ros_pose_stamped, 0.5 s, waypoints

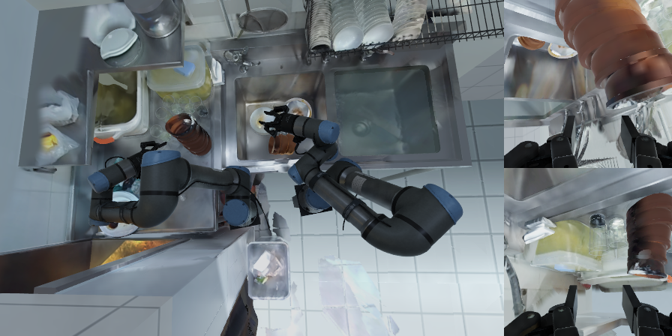R 366 -20 669, 53 69 -50, -79 61 1, 43. L 334 424 648, 43 -69 -58, 89 43 15, 43. Camera -7 1 1660, 17 7 -98, -19 -98 -10
right_pose: {position: {x: 0.3659, y: -0.0203, z: 0.6690}, orientation: {x: -0.381, y: 0.777, z: 0.223, w: 0.449}}
right_gripper: {position: 0.0425}
left_pose: {position: {x: 0.3337, y: 0.4244, z: 0.6485}, orientation: {x: 0.502, y: 0.732, z: -0.185, w: 0.421}}
left_gripper: {position: 0.0434}

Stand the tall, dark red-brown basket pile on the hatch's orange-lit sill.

right_pose: {position: {x: 0.3660, y: -0.0203, z: 0.6691}, orientation: {x: -0.380, y: 0.777, z: 0.223, w: 0.449}}
left_pose: {position: {x: 0.3999, y: 0.3624, z: 0.6140}, orientation: {x: 0.498, y: 0.734, z: -0.184, w: 0.423}}
left_gripper: {position: 0.0433}
